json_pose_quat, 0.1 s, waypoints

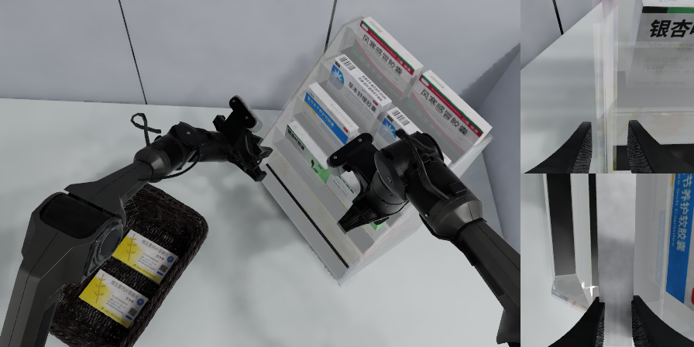R 323 -224 208, 21 -10 -97, 56 -80 21, 18. L 518 -43 80, 41 -67 -61, -84 -54 2, 24. Camera -20 -7 897, 50 -3 -86, 1 -100 4
{"right": {"position": [0.323, -0.224, 0.208], "rotation": [0.081, 0.946, 0.302, 0.085], "gripper": 0.018}, "left": {"position": [0.518, -0.043, 0.080], "rotation": [0.221, 0.790, -0.427, 0.380], "gripper": 0.024}}

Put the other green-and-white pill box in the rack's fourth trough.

{"right": {"position": [0.326, -0.219, 0.208], "rotation": [0.073, 0.947, 0.299, 0.094], "gripper": 0.015}, "left": {"position": [0.520, -0.044, 0.082], "rotation": [0.221, 0.792, -0.424, 0.380], "gripper": 0.018}}
